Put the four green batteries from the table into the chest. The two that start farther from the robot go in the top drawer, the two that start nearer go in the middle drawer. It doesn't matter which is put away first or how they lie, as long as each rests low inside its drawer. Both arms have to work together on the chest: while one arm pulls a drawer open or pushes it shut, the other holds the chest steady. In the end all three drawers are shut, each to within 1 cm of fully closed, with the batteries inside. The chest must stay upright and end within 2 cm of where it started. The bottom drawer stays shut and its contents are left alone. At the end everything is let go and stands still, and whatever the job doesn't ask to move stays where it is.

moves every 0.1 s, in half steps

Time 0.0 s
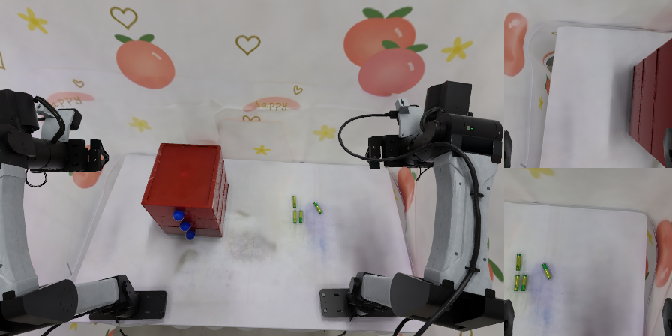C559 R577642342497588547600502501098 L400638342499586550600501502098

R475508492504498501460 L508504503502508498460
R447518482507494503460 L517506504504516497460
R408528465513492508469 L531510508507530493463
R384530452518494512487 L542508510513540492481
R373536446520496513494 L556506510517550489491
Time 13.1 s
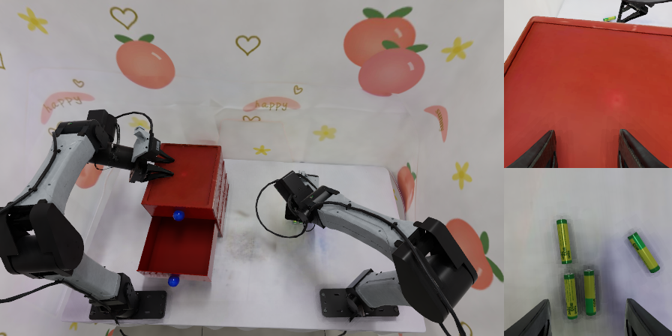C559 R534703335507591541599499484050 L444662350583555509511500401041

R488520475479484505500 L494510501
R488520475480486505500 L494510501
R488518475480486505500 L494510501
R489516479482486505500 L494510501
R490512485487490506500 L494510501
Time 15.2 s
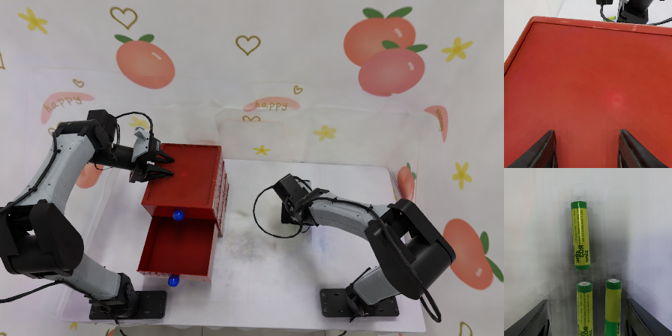C559 R530715336501594534600502491050 L444662350583555509511500401041

R514516488 L494510501
R512518488 L494510501
R512516488 L494510501
R511514490 L494510501
R507506495 L494510501
R504504497 L494510501
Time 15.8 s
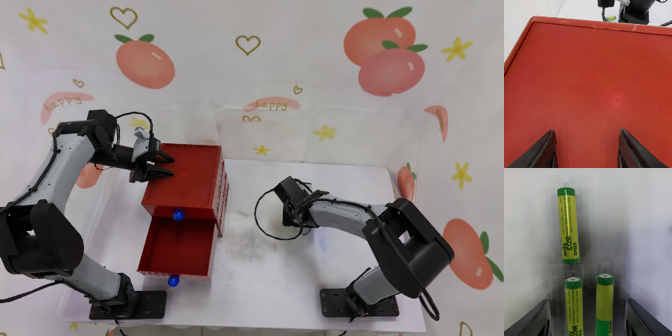C559 R532716335503594533600500491050 L444662350583555509511500401041

L494510501
L494510501
L494510501
R502500500500500500464 L494510501
R500500500500500500464 L494510501
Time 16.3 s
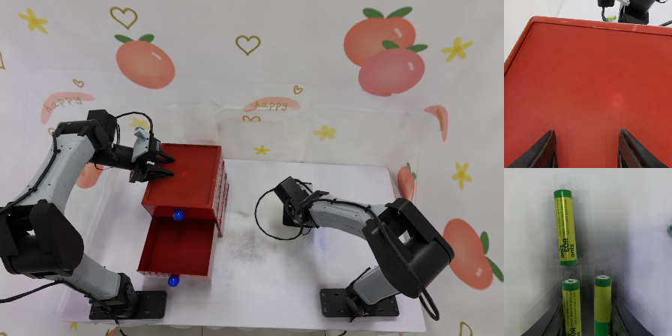C559 R532717335503594534599500489031 L444662350583555509511500401041

R500500498498500500483 L494510501
L494510501
L494510501
R500500500498500500495 L494510501
R500500498498500500505 L494510501
L494510501
L494510501
L494510501
L494510501
L494510501
R496498503 L494510501
R496498501 L494510501
R496498503 L494510501
R496498503 L494510501
R496498503 L494510501
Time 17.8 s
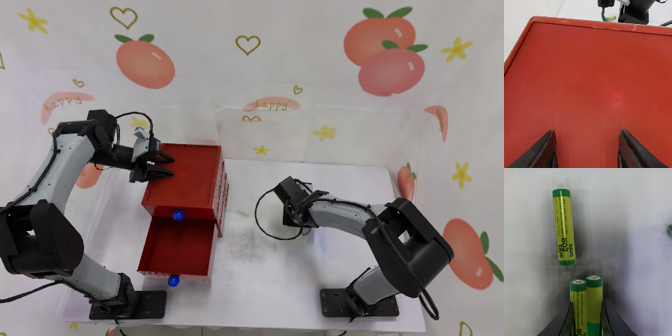C559 R532717335504594533599500489019 L444662350583555509511500401041

L494510501
L494510501
L494510501
L494510501
R492474497502494502500 L494510501
R485446494502490502500 L494510501
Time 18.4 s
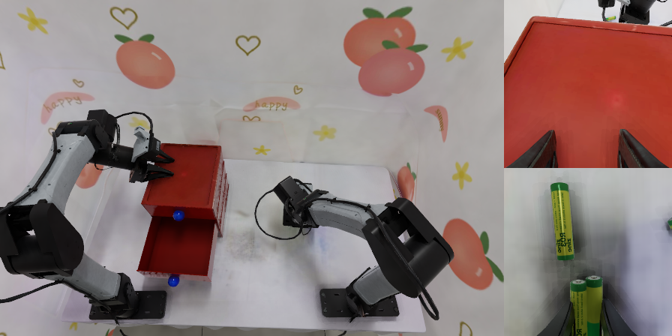C559 R533716333505595530599498490019 L444662350583555509511500401041

R456414486509472505500 L494510501
R421388485518452512500 L494510501
R395378475520436511500 L494510501
R390380466519426507500 L494510501
R381386459517420504500 L494510501
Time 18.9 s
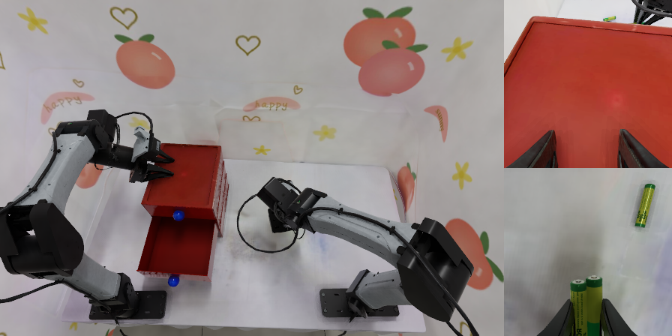C559 R517697325492594532597500524019 L444662350583555509511500401041

R380388455516418502500 L494510501
R374396452516416498500 L494510501
R371408450515414494500 L494510501
R367428447514412488500 L494510501
R366438443514410486500 L494510501
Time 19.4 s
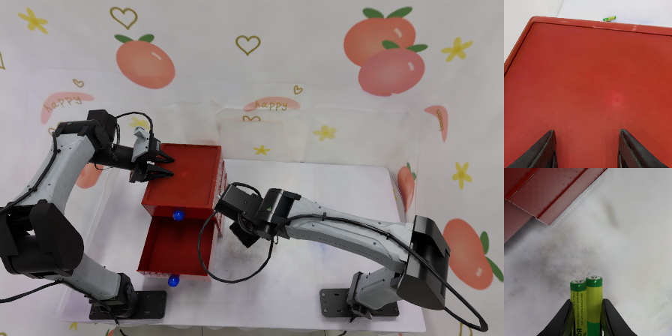C559 R493680315478593530574496567019 L444662350583555509511500401041

R362448441512408484500 L494510501
R358456440512406482500 L494510501
R360482444503408481500 L494510501
R367502447497410480500 L494510501
R395540461487426482500 L494510501
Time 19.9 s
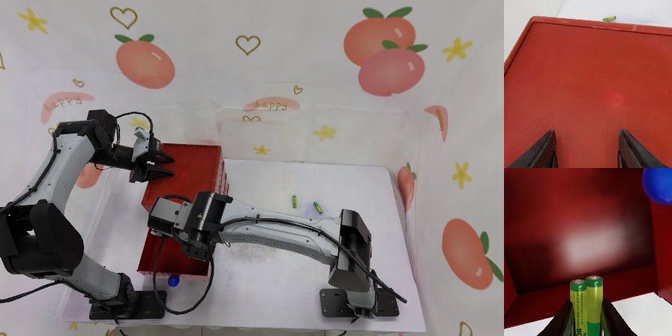C559 R463676302480597516520489597019 L444662350583555509511500401041

R415564470480438485500 L494510501
R446582480478456487500 L494510501
R464588487481470493500 L494510501
R479570493488482500500 L494510501
R488554500492488503500 L494510501
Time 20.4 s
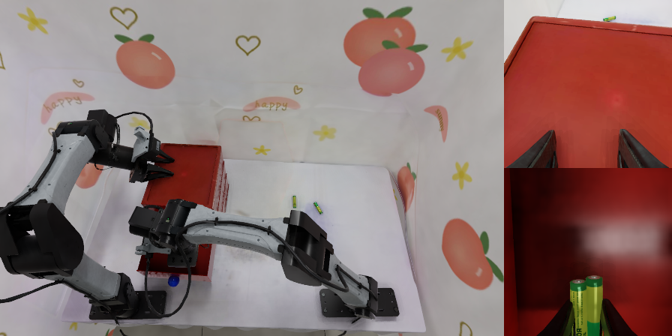C559 R453691299485599500498500600019 L444662350583555509511500401041

R502538500496492499500 L494510501
R506524501498494498500 L494510501
R504516501 L494510501
R504512501 L494510501
R505510503 L494510501
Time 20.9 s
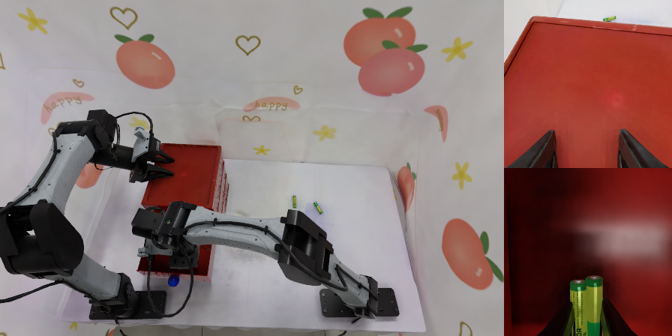C559 R453694298486599499497501600019 L444662350583555509511500401041

R503508504 L494510501
R505506503 L494510501
L494510501
L494510501
R498494500 L494510501
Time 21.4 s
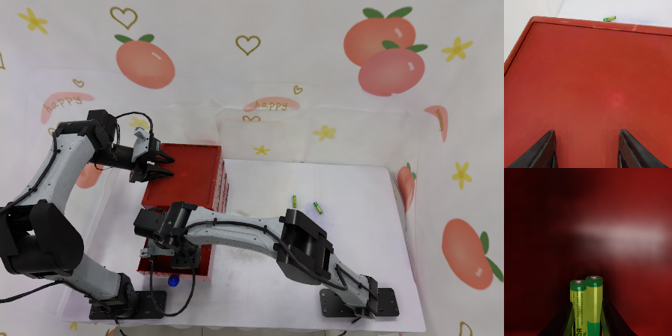C559 R454696299487599498495501600019 L444662350583555509511500401041

R498494500 L494510501
R498494500 L494510501
R498494500 L494510501
R498494500 L494510501
R498494500 L494510501
R498494500 L494510501
R498494500 L494510501
R498494500 L494510501
R498494500 L494510501
R498494500 L494510501
R498494500 L494510501
R498494500 L494510501
R498494500 L494510501
R498494500 L494510501
R498494500 L494510501
R498490500500500500514 L494510501
R498484500500500500513 L494510501
R500452500500502502507 L494510501
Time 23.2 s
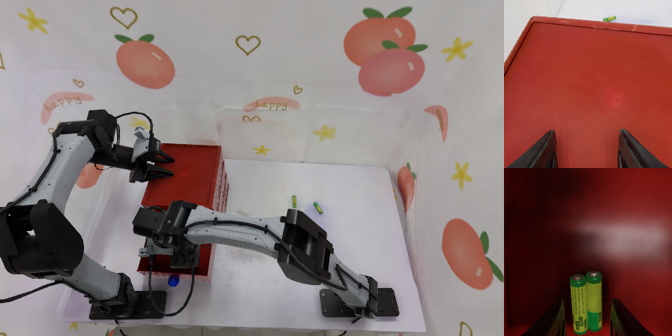C559 R454695299486599498495501600032 L444662350583555509511500401041

R504428497502504502500 L494510501
R501410490508516511500 L494510501
R499404480515530518500 L494510501
R505414465524552527500 L494510501
R507428449531568534500 L494510501
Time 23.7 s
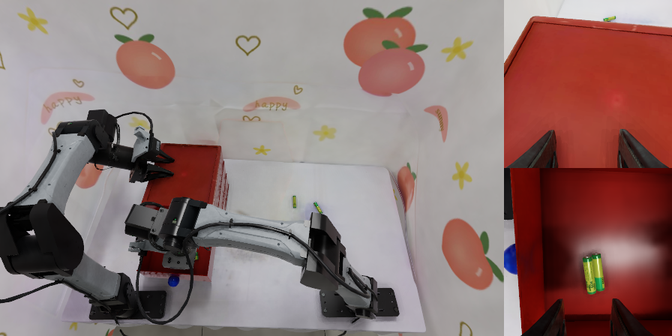C559 R453676294473596507508495600032 L444662350583555509511500401041

R515460439533582536500 L494510501
R520486443533594536500 L494510501
R519516449536602537500 L494510501
R513530452540606541500 L494510501
R515542463543608546500 L494510501
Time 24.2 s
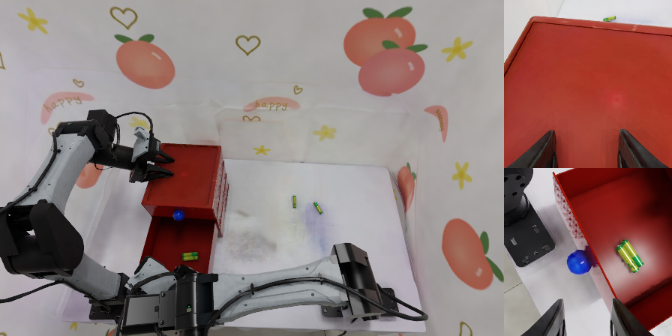C559 R453671275461582541556486582031 L444662350583555509511500401041

R513556476546608550500 L494510501
R518582499545604548500 L494510501
R514582510544598554500 L494510501
R508556525539580557500 L494510501
R503540532532564556500 L494510501
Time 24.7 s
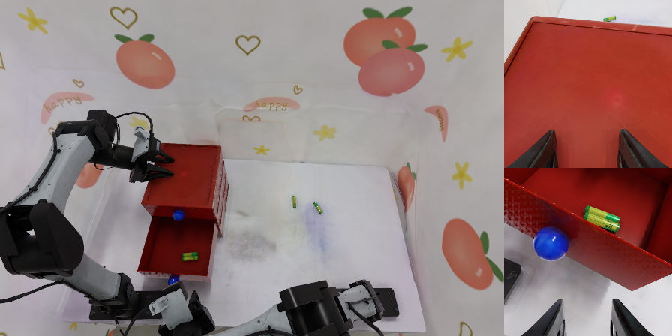C559 R458687273481563575593487535031 L444662350583555509511500401041

R500522555527542545500 L494510501
R499514575523526533500 L494510501
R507512600525514517500 L494510501
R517502619527508504500 L494510501
R519482618530502498500 L494510501
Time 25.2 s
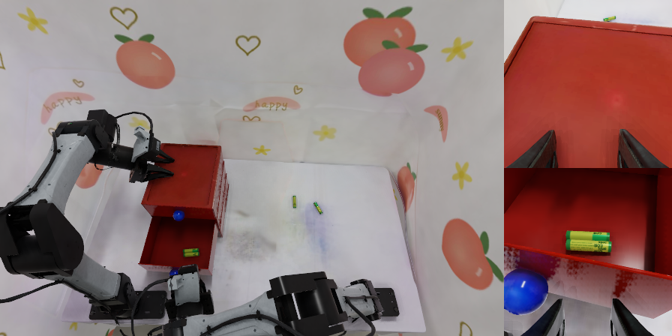C559 R456692287481555582598507518031 L444662350583555509511500401041

R524476622533498491500 L494510501
R526480624534498485500 L494510501
R532482623534498481500 L494510501
R533484604531500477500 L494510501
R535486588527500476500 L494510501
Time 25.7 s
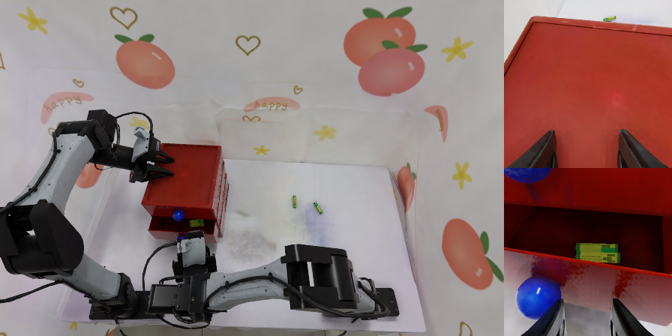C559 R457691309478546586598510520031 L444662350583555509511500401041

R530488568523500476500 L494510501
R531490558519502479500 L494510501
R528492540515502482500 L494510501
R526494527514504484500 L494510501
R524496515512504488500 L494510501
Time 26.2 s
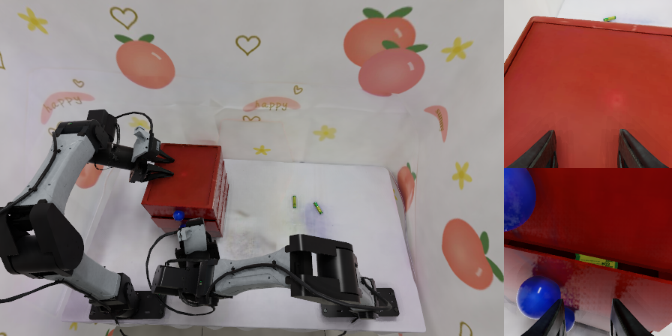C559 R457690316478543588597504522031 L444662350583555509511500401041

R522496513511506490500 L494510501
R522496513511506492500 L494510501
R522496513511506494500 L494510501
R522498511509506495500 L494510501
R514498510506506497500 L494510501
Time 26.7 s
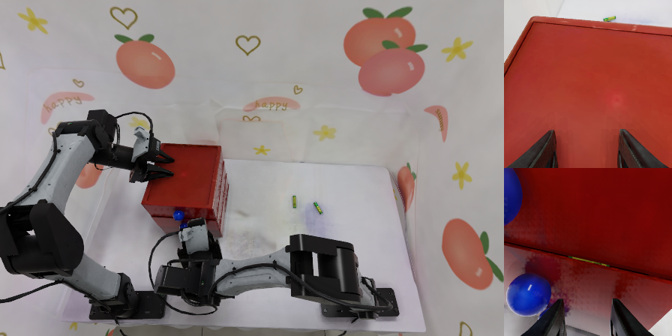C559 R459690316480541589598500522031 L444662350583555509511500401041

R507496507 L494510501
R505498503 L494510501
L494510501
L494510501
L494510501
L494510501
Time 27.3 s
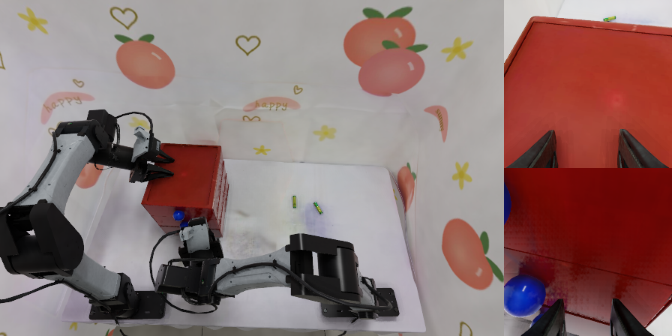C559 R460689317482540590598499520031 L444662350583555509511500401041

R495498477498500502514 L494510501
R487494455497500505514 L494510501
R463468451486500518507 L494510501
R434450449477500534500 L494510501
R417432460460504546500 L494510501
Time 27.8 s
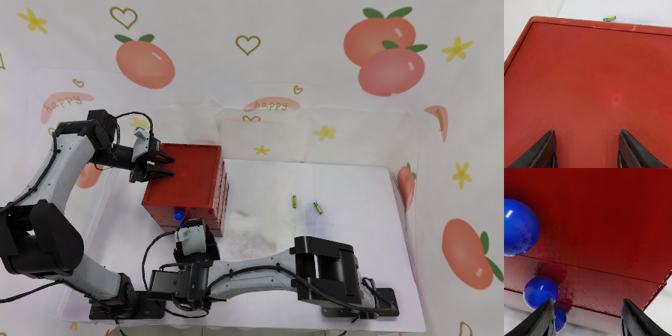C559 R459681314484543589599502517045 L444662350583555509511500401041

R412428464445506552500 L494510501
R430444480442512549500 L494510501
R453472495445514540500 L494510501
R470520515455514527500 L494510501
R471548522464510517500 L494510501
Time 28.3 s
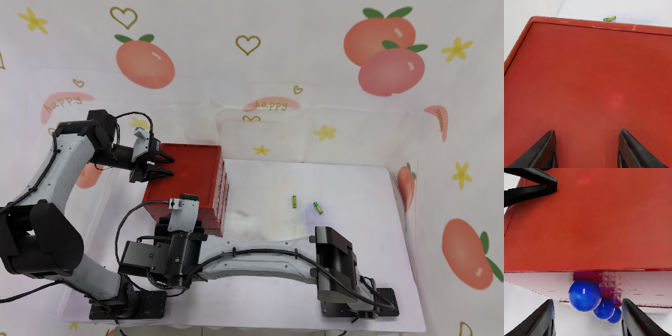C559 R452664316479559578595532502045 L444662350583555509511500401041

R470564516475502506500 L494510501
R467566511482496501500 L494510501
R467552499486494502500 L494510501
R475544492490492497500 L494510501
R480544491491494495500 L494510501
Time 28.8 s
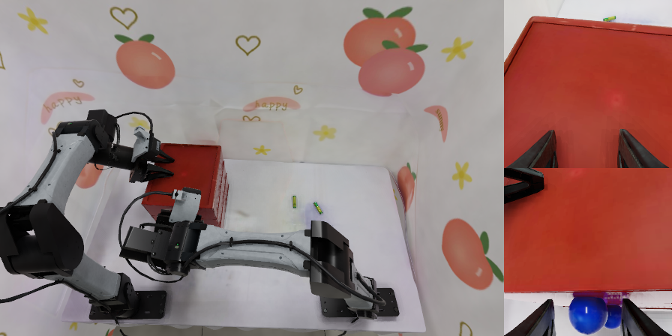C559 R451668319478563575593536497045 L444662350583555509511500401041

R481542493493494493500 L494510501
R483542492493494493500 L494510501
R480542491493494493500 L494510501
R485532492493494495500 L494510501
R489516492496494499500 L494510501
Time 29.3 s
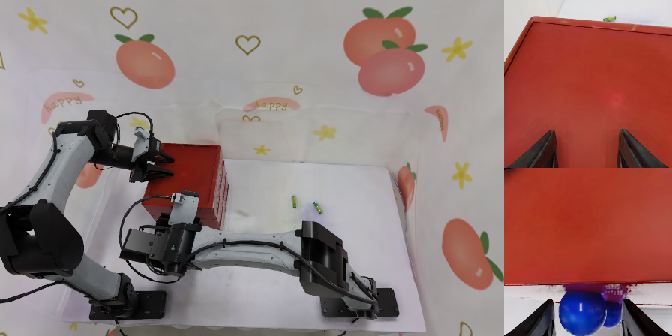C559 R449673319479565573594533497045 L444662350583555509511500401041

R491500493 L494510501
R497498496 L494510501
L494510501
L494510501
L494510501
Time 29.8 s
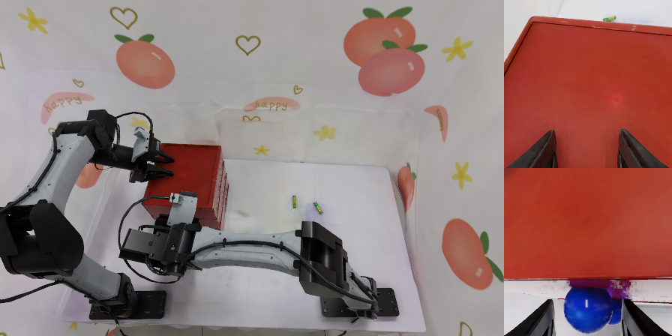C559 R448673319478566572594533499045 L444662350583555509511500401041

R500498498500500500477 L494510501
R500498498500500500477 L494510501
R500498498500500502489 L494510501
R500496500500500502493 L494510501
R500496500500502502493 L494510501
R500496500500502502493 L494510501
R499496476 L494510501
R497496452 L494510501
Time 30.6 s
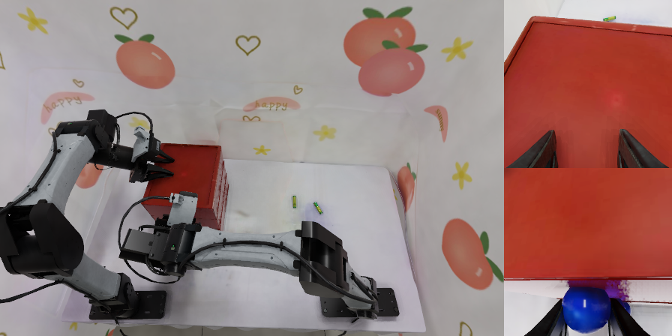C559 R448674318478566572594533499029 L444662350583555509511500401041

R495496424 L494510501
R490496404 L494510501
R489494398 L494510503
R490494400503504504490 L494510503
R490494406505504503490 L494510501
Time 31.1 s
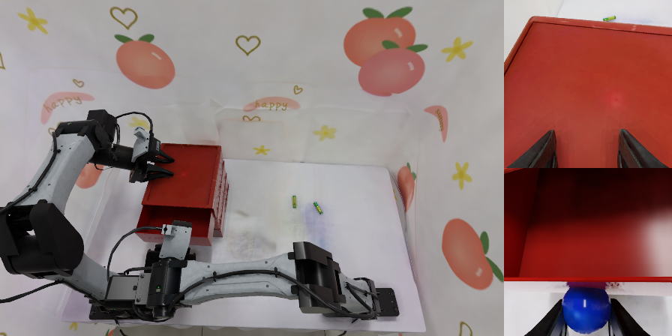C559 R447674298478568570595533499029 L444662350583555509511500401041

R491494412505504505504 L494510501
R492494430507504505500 L494510503
R494496446507504505490 L494510501
R495494468507504505490 L494510501
R498496484507504503504 L494510503
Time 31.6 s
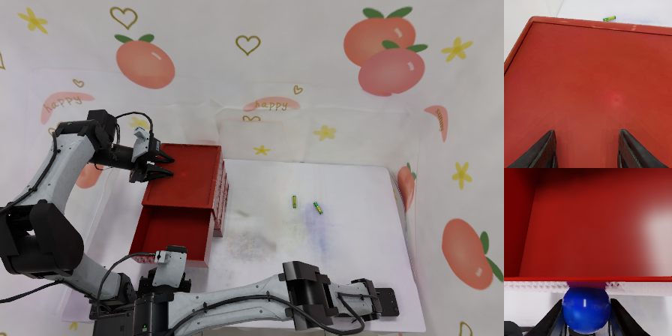C559 R446674287478567570595533499029 L444662349583555509511500401041

R497496492505504503500 L494510503
R497496494505504503490 L494510503
R498494498505504503490 L494510501
R498496498505502503504 L494510501
R500496498505502503500 L494510503
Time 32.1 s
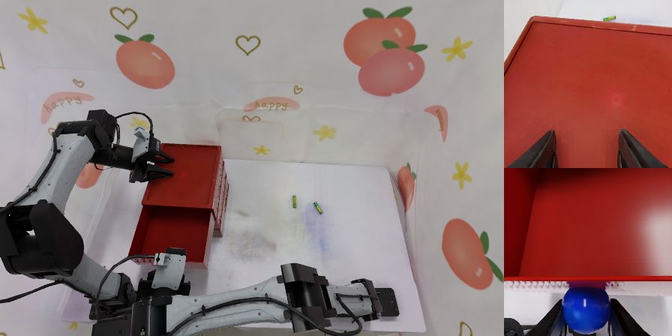C559 R446674286478567571595533498029 L444662349583555509511500401041

R502496500504502501490 L494510503
R502496500 L494510503
R500496500503502504504 L494510503
R500496500 L494510503
R500496500500500502490 L494510503
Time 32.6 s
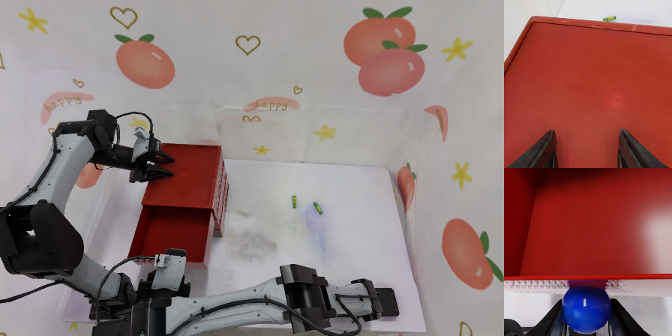C559 R446674286478566572594533498029 L444662349583555509511500401041

L494510503
R502496502500500502504 L494510503
L494510503
R502498502500500500490 L494510503
L494510503
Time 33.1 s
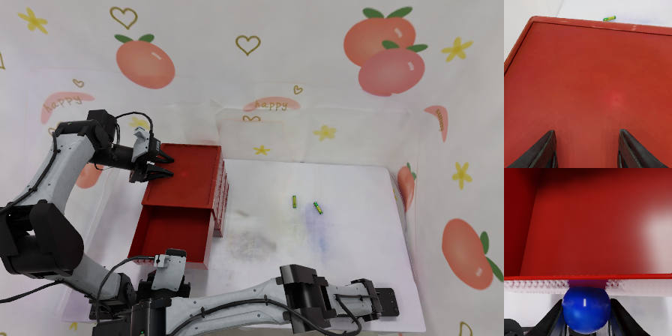C559 R446674286478566572594533499029 L444662349583555509511500401041

R502496502500500500504 L494510503
R502498502 L494510503
R502498500500500500490 L494510503
L494510503
R502498502500500500504 L494510503
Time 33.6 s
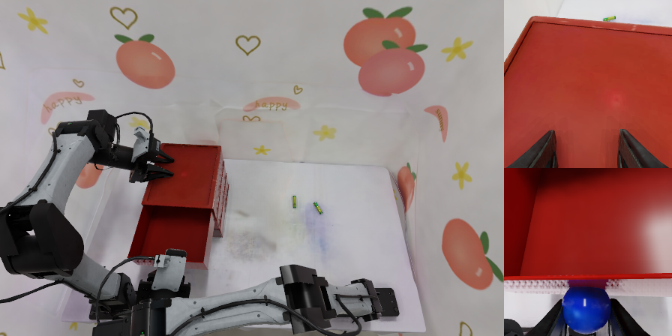C559 R446674286478565572594533499029 L444662349583555509511500401041

R502498500 L494510503
R510482482498498500517 L494510503
R517464467496496501517 L494510503
R543444451496480511511 L494510503
R561426447495464523500 L494510503
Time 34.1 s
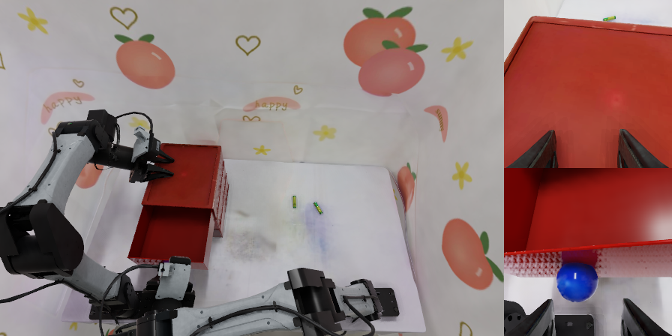C559 R448671282475565572594535500045 L444662349583555509511500401041

R602428467497454521500 L494510503
R625444486500448512500 L494510503
R634492519501454494500 L494510503
R633528537499458480500 L494510503
R617560554493468467500 L494510503
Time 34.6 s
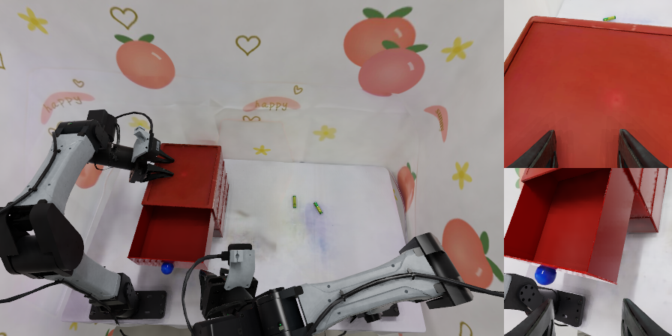C559 R478659283447559561582555519045 L444662349583555509511500401041

R607574569490476461500 L494510503
R592586576486484460500 L494510503
R586592574484488458500 L494510503
R578594576481492456500 L494510503
R574596578481492454500 L494510503
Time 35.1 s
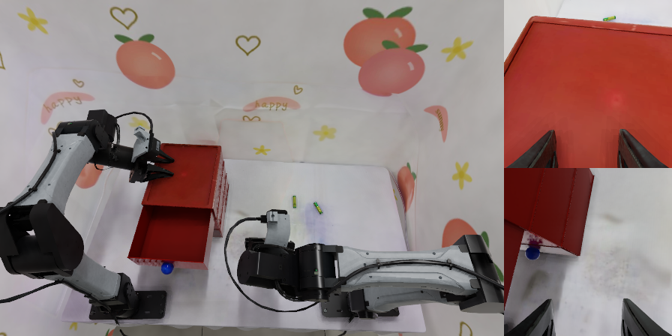C559 R500673304464572559592537510045 L444662349583555509511500401041

R572596580479492457500 L494510503
R570596581478492459500 L494510503
R568596581478492461500 L494510503
R569600583478492459500 L494510503
R569602583478490461500 L494510503
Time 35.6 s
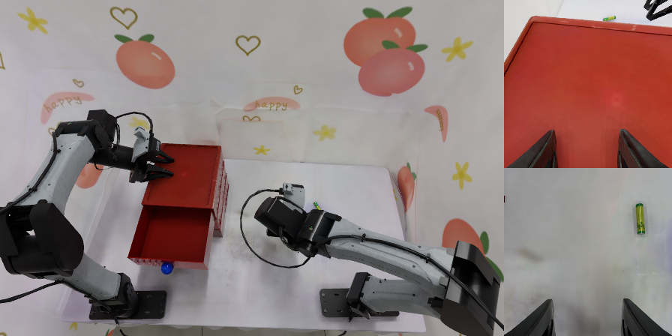C559 R517689326489582556598517494045 L444662349583555509511500401041

R567600585479490465500 L494510503
R558590576482488470500 L494510503
R550584567482486474500 L494510503
R533568548484484484500 L494510503
R523556533486482488500 L494510503
